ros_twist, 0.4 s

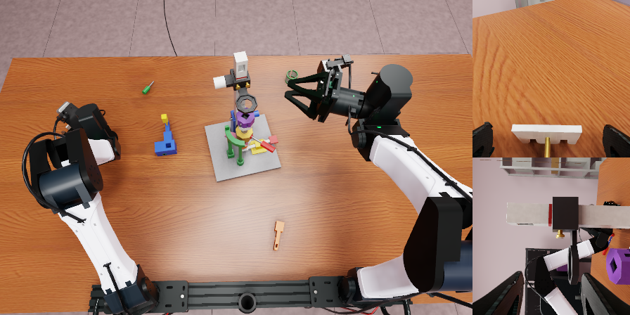R 412 -96 301, 30 95 -1, 2 -2 -100, 39. L 492 533 23, 48 80 -37, 85 -52 -3, 74. Camera 58 35 795, 37 -1 -93, -2 -100 1

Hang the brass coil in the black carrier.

right_twist: {linear: {x: 0.000, y: 0.000, z: 0.000}, angular: {x: 0.00, y: 0.00, z: 0.00}}
right_gripper: {position: 0.038}
left_twist: {linear: {x: 0.001, y: 0.000, z: 0.000}, angular: {x: 0.00, y: -0.01, z: 0.00}}
left_gripper: {position: 0.034}
